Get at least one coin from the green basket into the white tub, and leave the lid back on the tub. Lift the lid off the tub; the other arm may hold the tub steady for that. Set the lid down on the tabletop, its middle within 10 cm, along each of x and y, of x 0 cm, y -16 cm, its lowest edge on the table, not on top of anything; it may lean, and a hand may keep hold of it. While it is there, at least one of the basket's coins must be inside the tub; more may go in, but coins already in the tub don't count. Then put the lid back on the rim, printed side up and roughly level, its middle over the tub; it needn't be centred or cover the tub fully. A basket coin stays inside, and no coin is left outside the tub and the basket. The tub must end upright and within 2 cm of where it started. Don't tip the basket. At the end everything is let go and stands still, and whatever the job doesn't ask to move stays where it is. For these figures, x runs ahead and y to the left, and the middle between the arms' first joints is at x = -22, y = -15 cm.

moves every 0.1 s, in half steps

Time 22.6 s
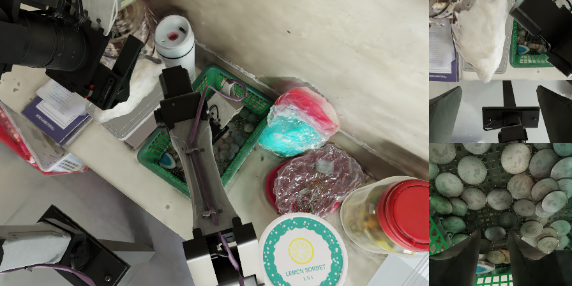C572 R490696311518597517570500428031 L460620317529587539581499442087

R499508498497500500495
R502508499497500500495
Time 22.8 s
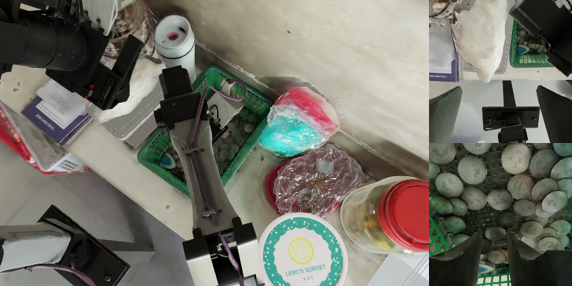C572 R490696311518597517570500428027 L460620317529587539581499442087

R502508499499500498495
R500508500499500498495
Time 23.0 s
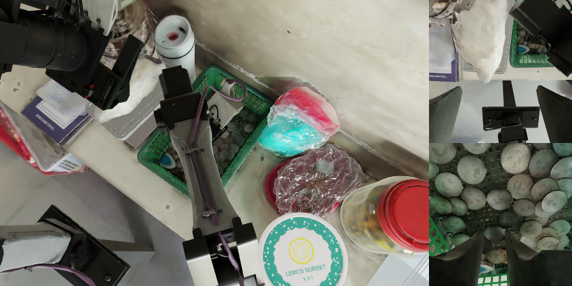C572 R490696311518597517570500428025 L460620317529587539581499442087

R500508500499500498495
R500508500499500498495
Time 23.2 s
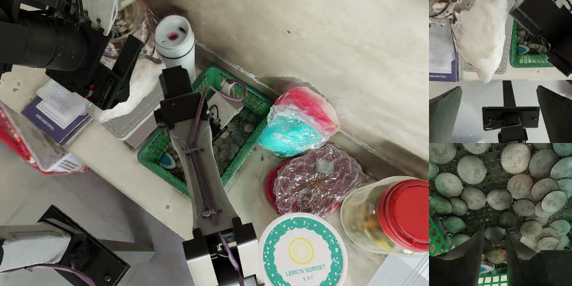C572 R490696311518597517570500428024 L460620317529587539581499442087

R500508500499500498495
R501500502499500498508
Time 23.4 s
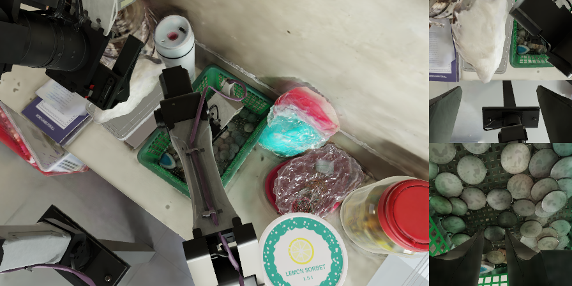C572 R490696311518597517570500428024 L460620317529587539581499442087

R501492502
R500466503
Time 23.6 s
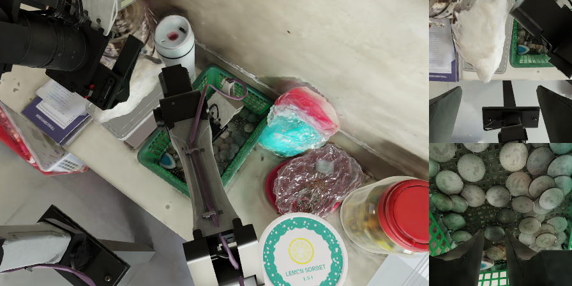C572 R490695310518597517570500428024 L460620317529587539581499442087

R500446503
R500460507
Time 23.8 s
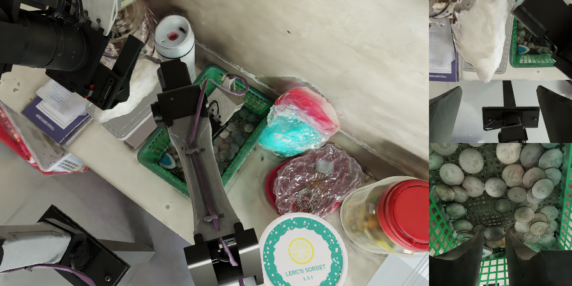C572 R491688310518597516570499428024 L460620317529587539581499442087

R500486510
R501510502
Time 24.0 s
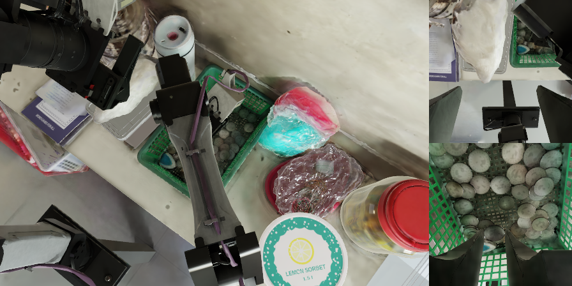C572 R490686311518597518570501428024 L460620317529587539581499442087

R502514499
R502514499
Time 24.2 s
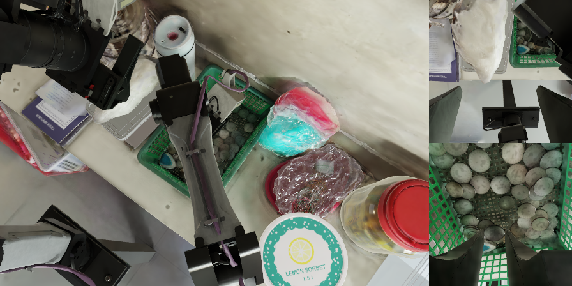C572 R490686311518597518570501428024 L460620317529587539581499442087

R502514499
R502512499
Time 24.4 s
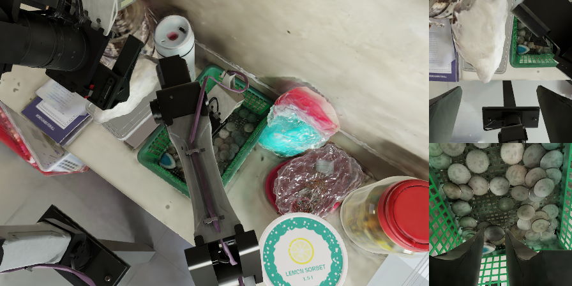C572 R490688311518597517570500428024 L460620317529587539581499442087

hold
hold
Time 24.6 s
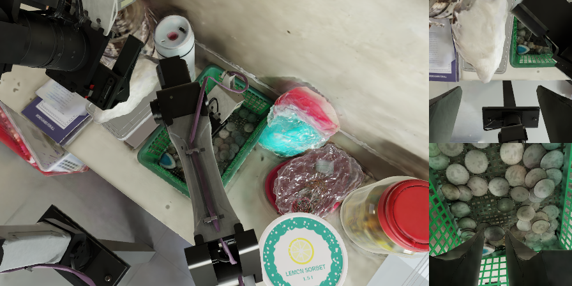C572 R490688311518597516570499428024 L460620317529587539581499442087

hold
R501476502506500501500 L505504494504506499500
R500452503511500502500 L511506485512512499500
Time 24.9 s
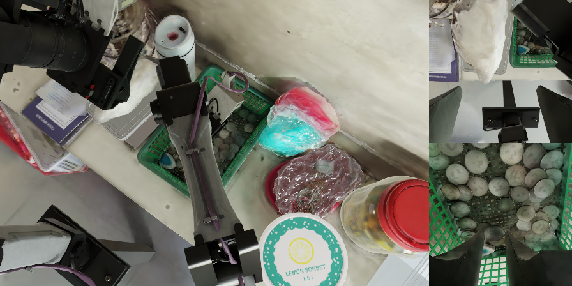C572 R490688311518597517570499428024 L460621317529587540581500441087

R504424499515500504500 L517508475517518500492
R506394495521500505500 L519504464523524498492
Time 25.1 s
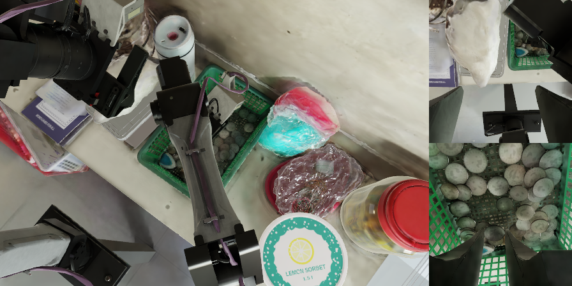C572 R490687310518597517570500428024 L463622315533585542578501437082

R509368496526500506500 L517504465526526498495
R507384500524500505500 L508504474518518501500
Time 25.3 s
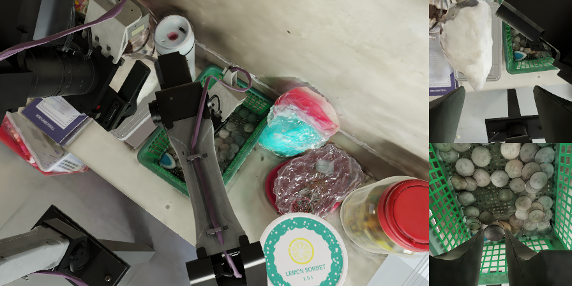C572 R490681310517596521570504428024 L464622312536582544574503433079

R521400485515500504500 L510506476517518503495
R535418467506500501500 L514510478520520503495
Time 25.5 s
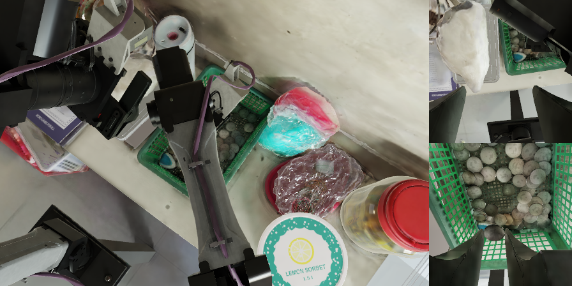C572 R491673310515595526569508429024 L466623310539580546570506429076

R546416454 L516512471524524502500
R540422463 L509506479520518503500
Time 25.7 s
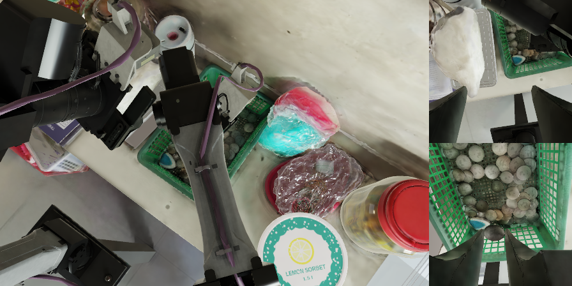C572 R494669307516596524569507428024 L467624307543577548566510425075

R544424458506490501500 L508506477521518502494
R546430444503482500500 L514512478522522504494
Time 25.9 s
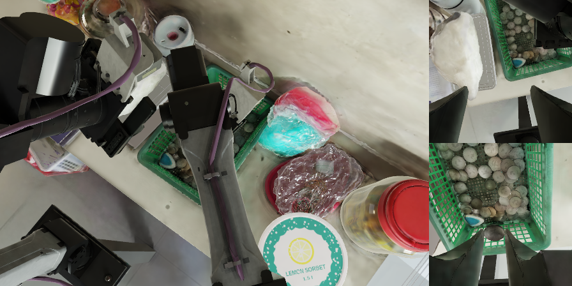C572 R497666305516595525569507428024 L468624306545575549563512424072

R551434438502478499500 L514516472524524502500
R555440436503470500500 L515512469526526501494
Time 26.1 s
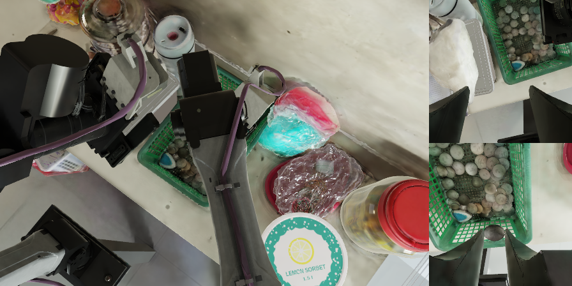C572 R502662300517595525572505431024 L471626302550571550556518419068

R554448431503462500500 L516512468528526502494
R549458427501458502500 L516512471527524503500
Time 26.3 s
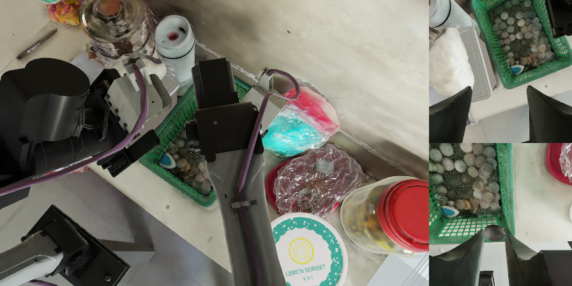C572 R507659295516595526577504437024 L473627299555567551550523416064

R547464426500456503500 L516514474527522503494
R548466423500452503500 L516514474528522502494
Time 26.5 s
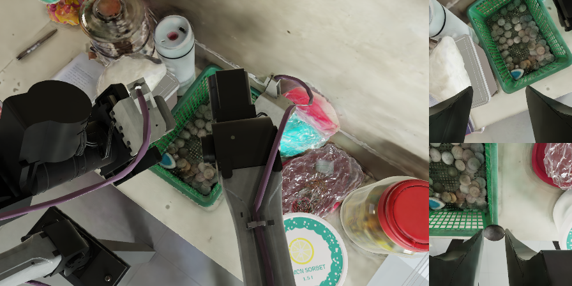C572 R512658290514596526583503444024 L475628296559563551544528415060

R546468427500454503500 L514516475527522503500
R546468427500452503500 L512514476527522503494
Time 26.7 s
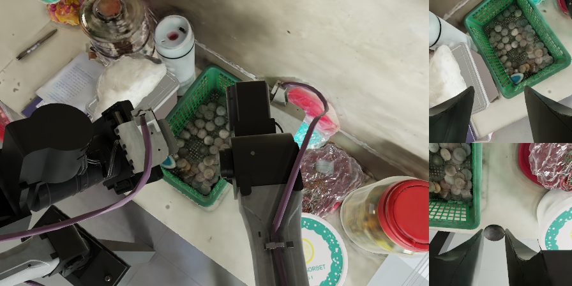C572 R516656285512596525588502452024 L476629293563559550538533414057

R543468427501450502500 L514514475530522503494
R541472428501452502500 L514514475528522504500
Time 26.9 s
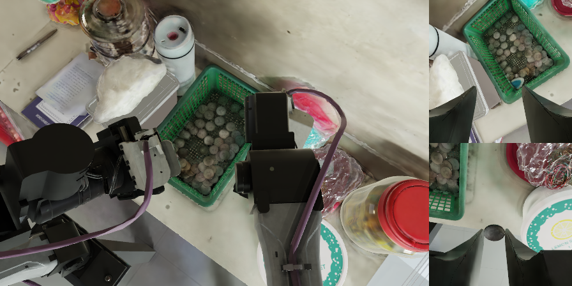C572 R520655281510596525591502458024 L478630291566556550533537413052

R543472429502452503500 L514514475530522503494
R544474428502450503500 L516514478530522500494
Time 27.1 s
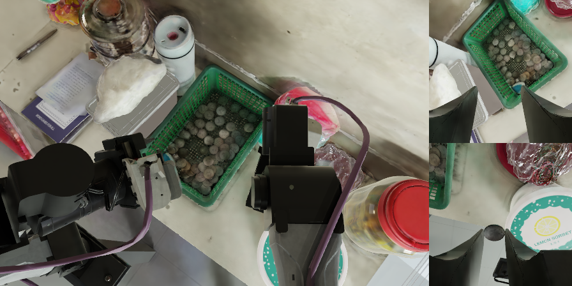C572 R525653275507596526595501469024 L480632288571551548525545414048

R540476429501452504500 L514516478528520502500
R540478426500450503500 L514514478528520502494
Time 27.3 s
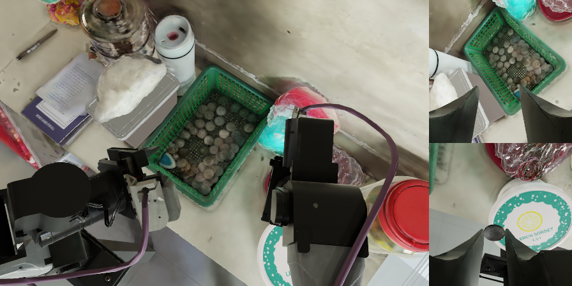C572 R529652271507596525597500476024 L481632285575548546521549415047

R539478425501448504500 L517512475530520500494
R536482427501450504500 L516516478530520503500
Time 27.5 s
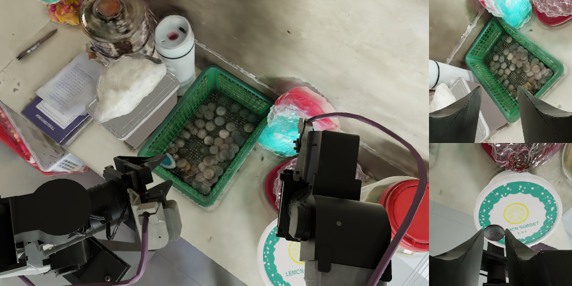C572 R534650264504597524599499488024 L484634282579543543515556418041

R536480427502450503500 L515516477531522502495
R536482427502448503500 L518516474533524501495
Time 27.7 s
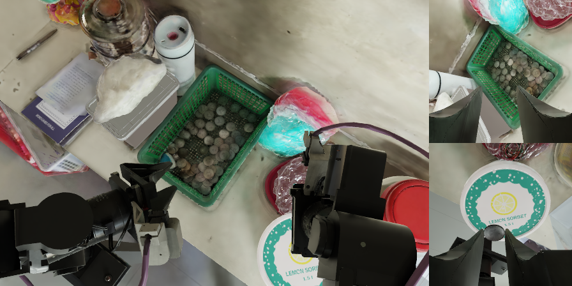C572 R537649260502597523600499495024 L485635280582540541511560421039

R528486440502454503500 L514514478528520502500
R512490459505464504500 L518520474531522502500
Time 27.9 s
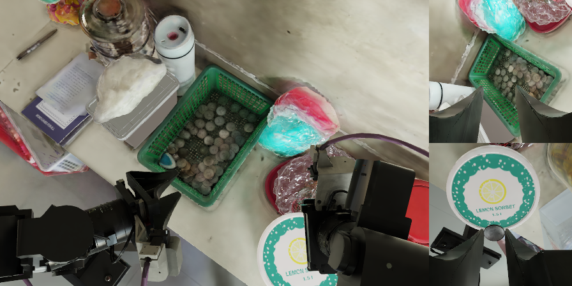C572 R542648255500597523600498506024 L488636276586536537504566425037

R500494473505472506500 L525526470536526499500
R492496479505480506500 L530542463540532501500
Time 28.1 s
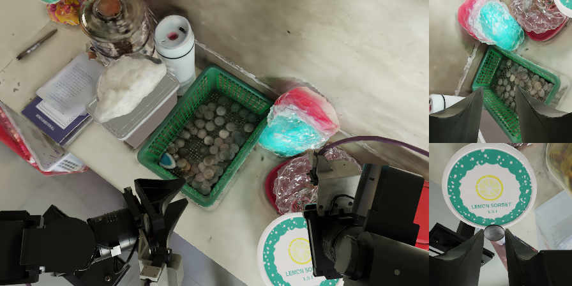C572 R543648253499597522599498511024 L491638273590531532500572431037

R488496484505486506500 L533554464543532501500
R483496487505490506500 L536560464544534503500
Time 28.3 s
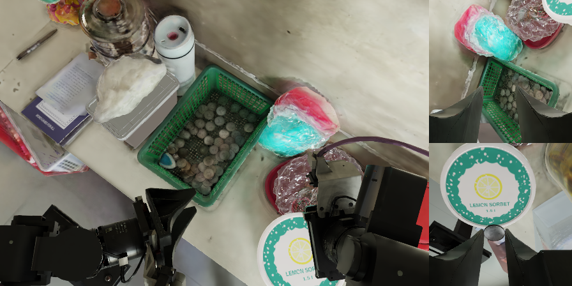C572 R544648253499597522599498513024 L494643270593527527495579439037

R483496487505492506500 L536562461544536503500
R483496487505494506500 L538564457545538504500
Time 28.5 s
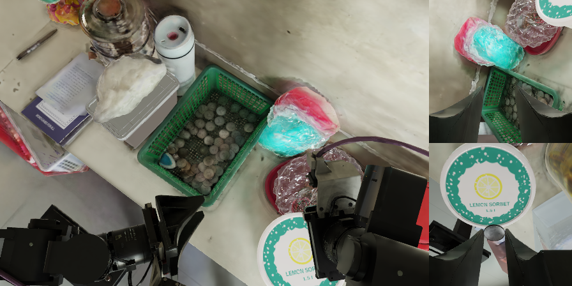C572 R543648253498597522599499514024 L497647267595522522493585448037

R483496487505494506500 L542568449544542505500
R487496489505496506500 L543574447545544507500
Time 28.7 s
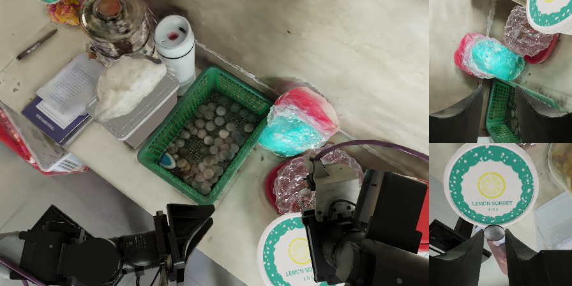C572 R542647252497597524599500516024 L501652264597519516489590458037

R491500494 L542574445545544507500
R496502498 L540574443545546507500
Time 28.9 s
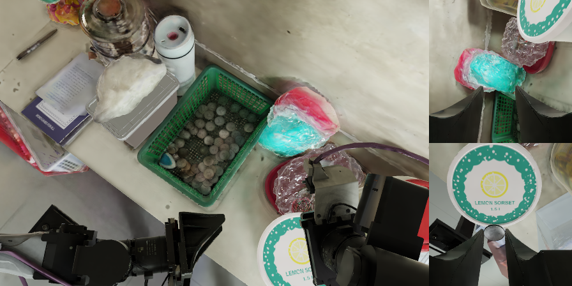C572 R542647252495597524599501516024 L505657261598517508486594468037

L536572444540544508500
L523558454533536508500
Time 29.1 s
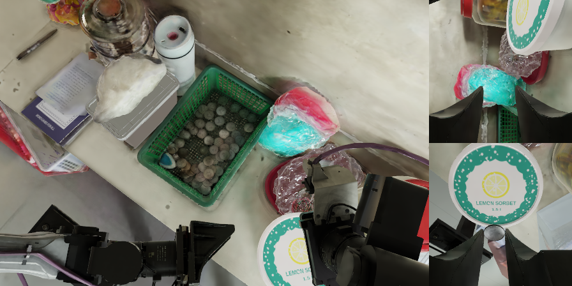C572 R541647252495597524599501517024 L508661258598517502484596477037

L517552465527530507500
L517536475523528501500
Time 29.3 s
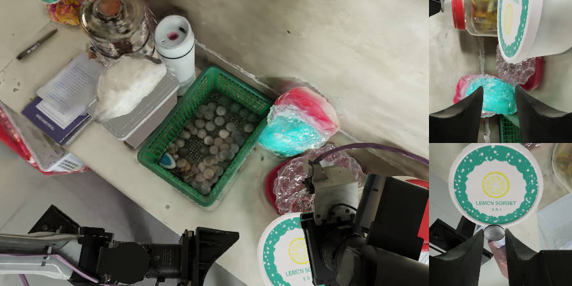C572 R541647252494597524599501517024 L510665255598519495480597486037

L516540478520526503500
L510540483519522506500
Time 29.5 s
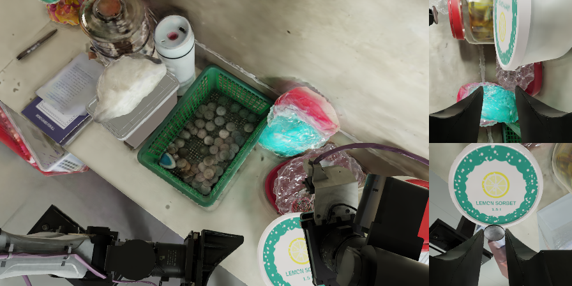C572 R541647252494597524599501517024 L512668254597520490479597492037

L508532484515518504500
L503520488511514502500
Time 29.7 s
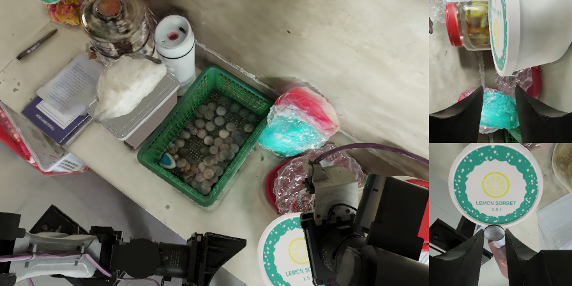C572 R541647252494597524599501517024 L512671253597521487478598496037

L504520492510512503500
L504516495510512500500
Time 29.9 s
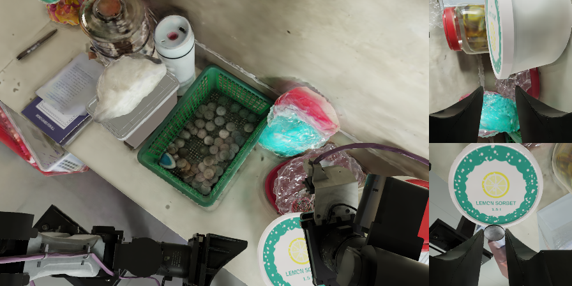C572 R541647252494597524599501517024 L513671253597522486478598498037

L506518495510512500500
L505518494508512501500
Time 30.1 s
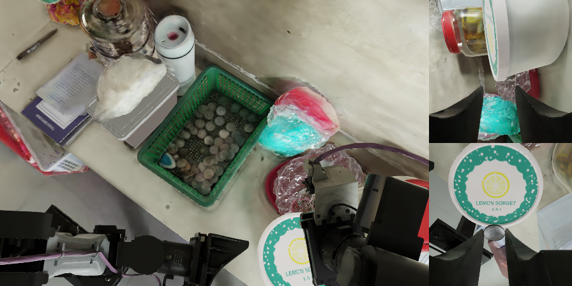C572 R541647252494597524599501517024 L513673253596522484478598501037

L502512493506510501500
L501502494503506498500
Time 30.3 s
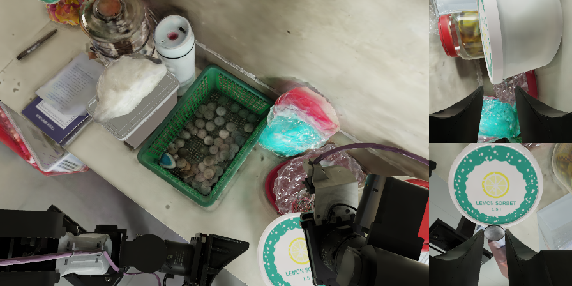C572 R541647252494597524599501517024 L514674253596523482477597503037

L502498496
hold
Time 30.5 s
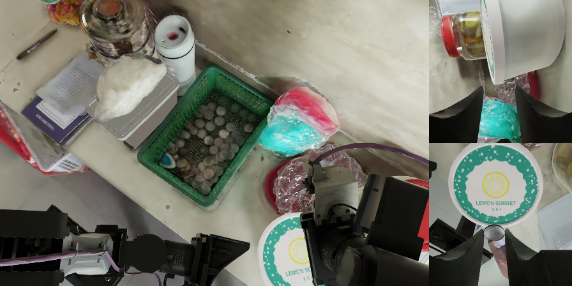C572 R541647252494597524599501517024 L514674253596522482478598503037

hold
hold
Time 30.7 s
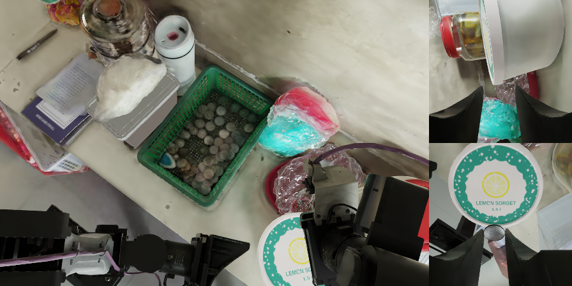C572 R541647252494597524599501517024 L514674252596522482478598504037

hold
hold
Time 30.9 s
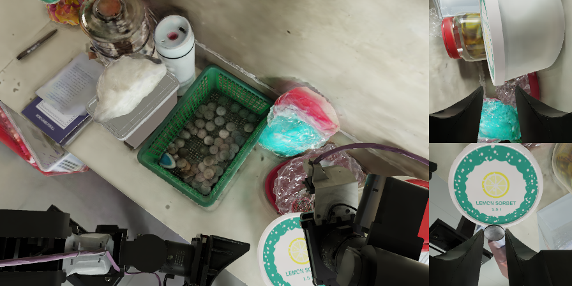C572 R541647252494597524599501517024 L514674252596522481478598504037

hold
hold
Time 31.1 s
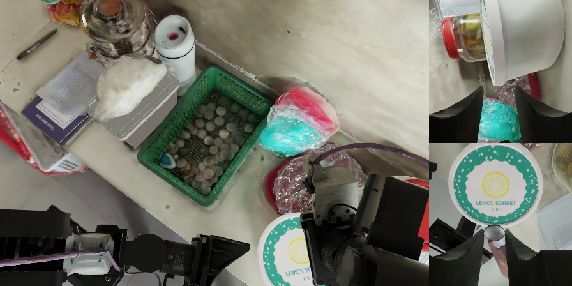C572 R541647252494597524599501517024 L514674252596522481479598504037

L520502497
L544502493
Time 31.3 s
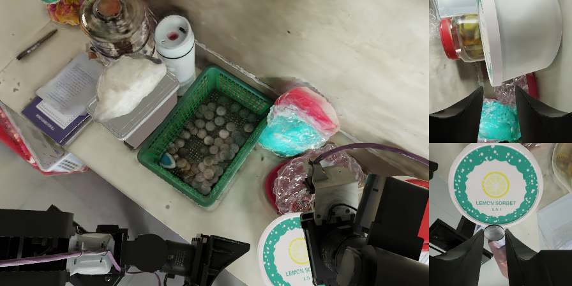C572 R541647252494597524599501517024 L515676252595523481477597504037

L556500492
L556498492
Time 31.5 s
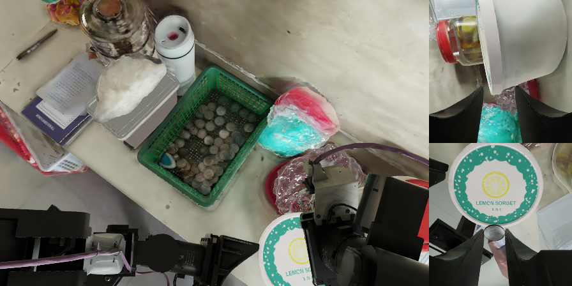C572 R541647252494597524599501517024 L519676252595523481477597504037

L537510493
L527518493
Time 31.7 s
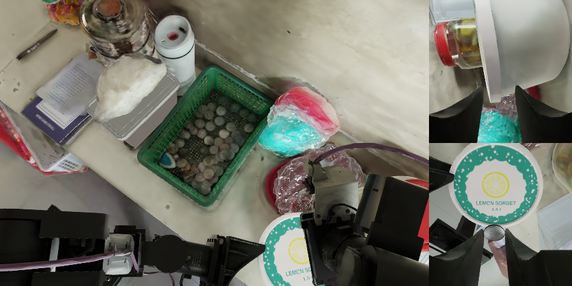C572 R541647252494597524599501517024 L522678252595523481478597504037

L516516495
L512510496
